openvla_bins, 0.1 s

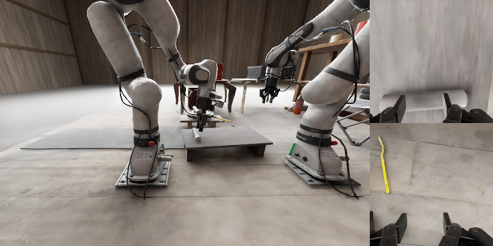R 594 -152 1017, 0 94 34, 99 -5 14, 55. L 83 31 797, -12 96 24, 12 26 -96, 55. Camera 436, 0 -94 -33

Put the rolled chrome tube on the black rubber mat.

128 128 128 128 128 128 156 124 128 127 121 127 122 158
